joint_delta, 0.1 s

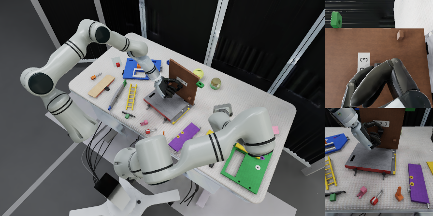R joints 56 -56 9 -104 -11 28 -77, 420 -287 97, -27 -6 -96, 86 43 -27, 36, tips -17 94 113, -33 125 135, -29 87 77, -41 86 60, -60 81 54. L joints -97 -85 14 -57 156 30 85, 490 -25 132, 77 -63 -2, -1 1 -100, 16, tips 15 96 107, 41 110 135, 36 84 80, 48 85 63, 64 81 53. Camera -136 -338 976, 46 31 -83, 57 -82 0

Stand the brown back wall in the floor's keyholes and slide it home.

R500500500500500500500507t500500499i500499500 L504502501499501502504484t500500500i500500500
